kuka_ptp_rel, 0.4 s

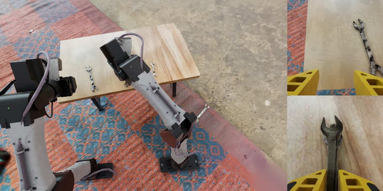R joints 37 108 126 -64 29 28, 422 -2 343, 78 -1 -63, -4 -100 -3, 12. L joints 3 76 109 -78 0 0, 299 232 384, 70 3 -71, 4 -100 -1, 40. Camera -39 -49 876, 46 -2 -89, -9 -100 -2

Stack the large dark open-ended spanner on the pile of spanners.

R: PTP_REL {A1 0.03, A2 0.20, A3 -0.53, A4 -0.22, A5 0.30, A6 0.14}
R: GRIP(0.0)
L: GRIP(40.3)
